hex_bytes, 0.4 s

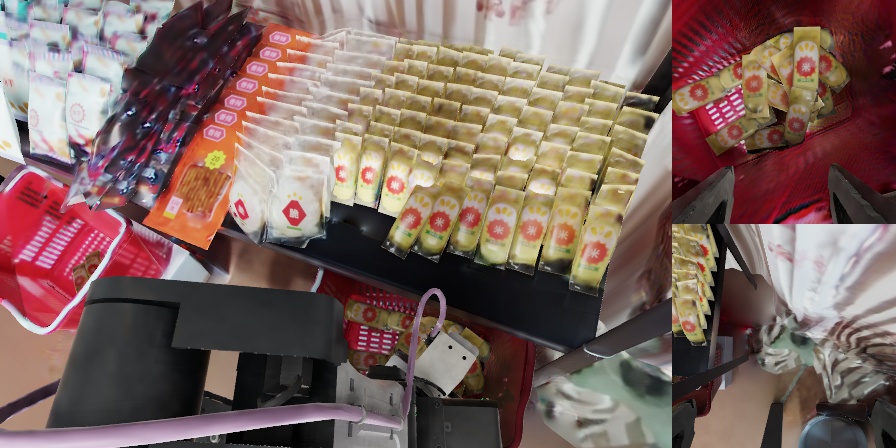R 412 248 87, 12 89 43, 96 1 -29, 90. L 23 653 74, 19 91 36, 76 9 -64, 49. Camera 1022, -13 88 45, 99 15 0

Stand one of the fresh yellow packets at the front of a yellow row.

8008008008008008000007FA7F880180E8097FA71E
